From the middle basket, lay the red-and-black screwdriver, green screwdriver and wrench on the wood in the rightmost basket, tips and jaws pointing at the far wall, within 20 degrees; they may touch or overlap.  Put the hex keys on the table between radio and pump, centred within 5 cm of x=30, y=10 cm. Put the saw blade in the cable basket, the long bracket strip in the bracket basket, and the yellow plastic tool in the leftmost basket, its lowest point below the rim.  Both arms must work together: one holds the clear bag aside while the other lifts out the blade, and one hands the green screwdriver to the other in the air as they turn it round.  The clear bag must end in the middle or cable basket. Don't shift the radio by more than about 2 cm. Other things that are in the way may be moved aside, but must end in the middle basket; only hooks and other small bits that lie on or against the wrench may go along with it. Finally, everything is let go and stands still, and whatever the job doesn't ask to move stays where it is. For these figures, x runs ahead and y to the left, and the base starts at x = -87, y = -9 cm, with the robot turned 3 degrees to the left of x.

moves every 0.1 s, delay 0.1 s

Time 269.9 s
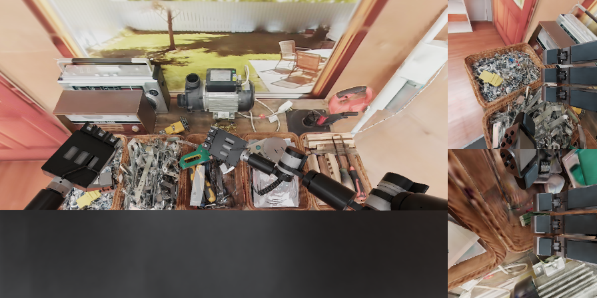C563 R499708351527589537541525412017e598640274 L412653309462592495466491594041e334613268 E500563

R499498500
hold
hold
hold
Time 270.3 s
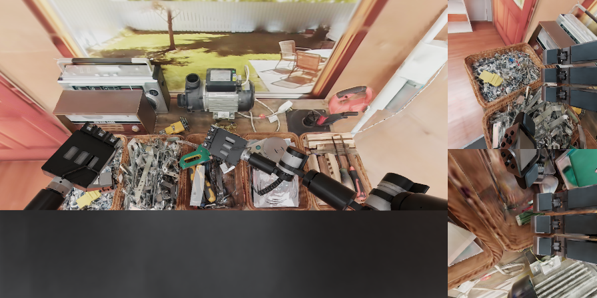C563 R499707351524589538541526412017e598640274 L412653308462592495466491594041e334613268 E500563

hold
R504501497
R507501495
R507501496
R505502496501499499500
R505504495
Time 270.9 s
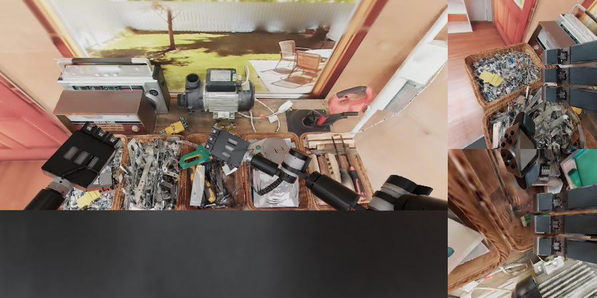C563 R501707350524589538541526413017e600641273 L412653309462592495466491594041e334613268 E500563

R504505495
R502503496
R501503498
R501505499
